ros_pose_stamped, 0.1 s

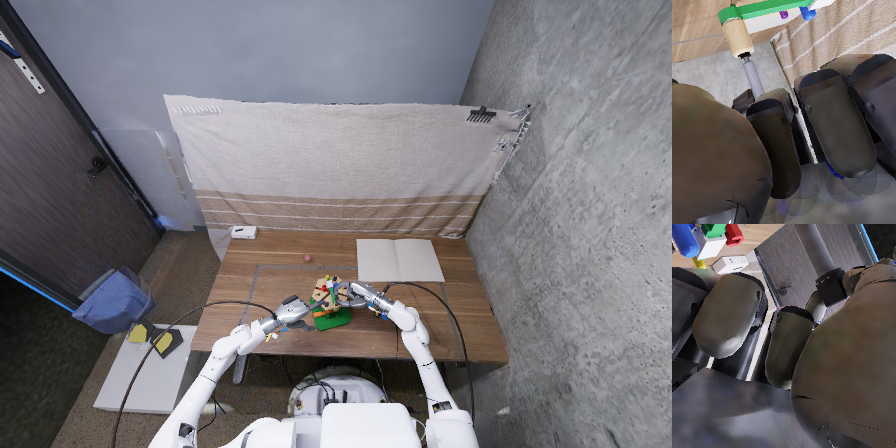R 470 48 308, -15 93 -34, -98 -18 -5, 16, tips -12 -155 232, -8 -175 232, 4 -138 136, 28 -137 128, 36 -151 114. L 414 130 272, 25 -54 -81, 74 -43 52, 92, tips -68 119 222, -69 224 220, -24 140 124, -1 144 121, 16 150 113. Camera -42 73 1317, 67 -2 -74, -2 -100 1
right_pose: {position: {x: 0.4702, y: 0.0484, z: 0.3083}, orientation: {x: -0.639, y: 0.513, z: 0.427, w: 0.382}}
right_gripper: {position: 0.0162}
right_thumb: {thumb_x: -0.0116, thumb_y: -0.1545, thumb_z: 0.2321}
right_index: {index_x: -0.0085, index_y: -0.1747, index_z: 0.2320}
right_middle: {middle_x: 0.0037, middle_y: -0.1382, middle_z: 0.1361}
right_ring: {ring_x: 0.0282, ring_y: -0.1369, ring_z: 0.1277}
right_little: {little_x: 0.0363, little_y: -0.1508, little_z: 0.1141}
left_pose: {position: {x: 0.4138, y: 0.1298, z: 0.2725}, orientation: {x: 0.845, y: 0.434, z: -0.010, w: 0.312}}
left_gripper: {position: 0.0918}
left_thumb: {thumb_x: -0.0676, thumb_y: 0.1186, thumb_z: 0.2218}
left_index: {index_x: -0.0688, index_y: 0.2240, index_z: 0.2202}
left_middle: {middle_x: -0.0242, middle_y: 0.1401, middle_z: 0.1244}
left_ring: {ring_x: -0.0008, ring_y: 0.1442, ring_z: 0.1214}
left_little: {little_x: 0.0160, little_y: 0.1504, little_z: 0.1132}

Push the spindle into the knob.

right_pose: {position: {x: 0.4701, y: 0.0486, z: 0.3001}, orientation: {x: -0.638, y: 0.515, z: 0.427, w: 0.381}}
right_gripper: {position: 0.0000}
right_thumb: {thumb_x: -0.0116, thumb_y: -0.1545, thumb_z: 0.2322}
right_index: {index_x: -0.0084, index_y: -0.1746, index_z: 0.2319}
right_middle: {middle_x: 0.0036, middle_y: -0.1383, middle_z: 0.1359}
right_ring: {ring_x: 0.0283, ring_y: -0.1368, ring_z: 0.1279}
right_little: {little_x: 0.0363, little_y: -0.1509, little_z: 0.1140}
left_pose: {position: {x: 0.4138, y: 0.1298, z: 0.2725}, orientation: {x: 0.845, y: 0.433, z: -0.010, w: 0.312}}
left_gripper: {position: 0.0939}
left_thumb: {thumb_x: -0.0675, thumb_y: 0.1192, thumb_z: 0.2219}
